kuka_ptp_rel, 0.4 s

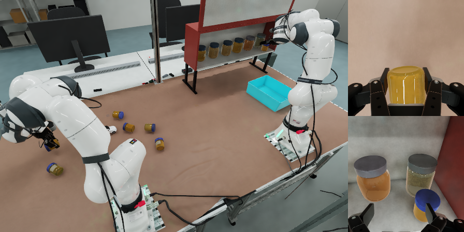R joints -13 23 -18 -100 98 160 -105, 712 -912 322, 85 -15 -50, -16 -99 4, 88. L joints 36 35 0 -103 -16 130 128, 532 847 58, 2 -24 -97, -99 -13 1, 53. Camera -399 491 950, 66 -31 -69, -42 -91 1

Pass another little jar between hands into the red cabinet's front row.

R: PTP_REL {A1 5.11, A2 -11.17, A3 2.55, A4 -12.35, A5 -12.99, A6 -0.33, A7 5.90}
L: PTP_REL {A1 -4.73, A2 -7.38, A3 -1.57, A4 -7.65, A5 -8.68, A6 -5.57, A7 -26.79}
L: GRIP(12.6)
